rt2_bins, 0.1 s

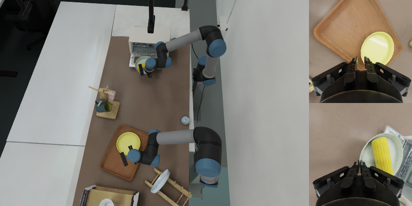R 490 -261 118, 12 -33 -94, 31 -88 35, 4. L 535 438 111, 12 -25 -96, 45 -85 27, 21. Camera 365 797 1663, 3 -45 -89, -100 -7 1

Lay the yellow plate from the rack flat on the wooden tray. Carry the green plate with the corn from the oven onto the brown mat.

0 128 132 128 128 128 128 254 128 128 128 128 128 128 192
